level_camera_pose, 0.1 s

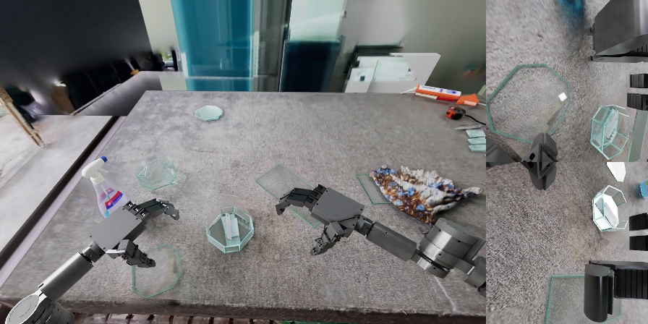R 173 600 351, -36 93 -8, 34 5 -94, 121, tips -60 -29 152, -100 -165 147, -76 -186 143, -6 -90 65. L -261 628 334, 35 94 -6, 15 1 99, 123, tips -62 49 146, -92 187 127, -70 213 122, -11 105 32. Base. Camera 730, -1 69 72, 100 1 0
R543650338464593492534505406121t500500500i500500500m500500500r500500500 L435657333535594494515501599123t500500500i500500500m500500500r500500500 B500500500

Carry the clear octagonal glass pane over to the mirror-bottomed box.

R543650338464593492534505406124i500501500m500501500 L434660334534594494514501599124t500501500
